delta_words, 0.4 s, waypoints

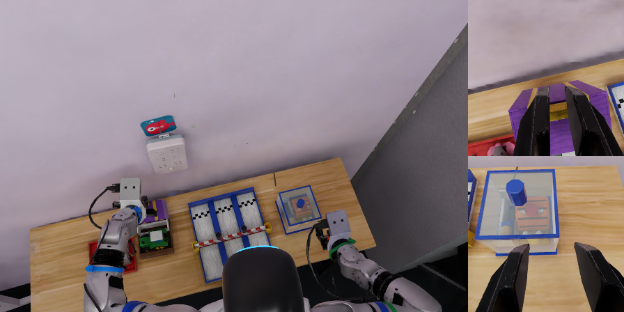R 232 1041 308, -19 64 75, 97 0 24, 39. L -265 999 369, -1 75 67, 100 0 2, 13. Camera 1159, -1 90 44, 100 1 0

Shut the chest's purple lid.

R right 0 open 1 L right 1 down 1 near 9 tipaway 0 close 1
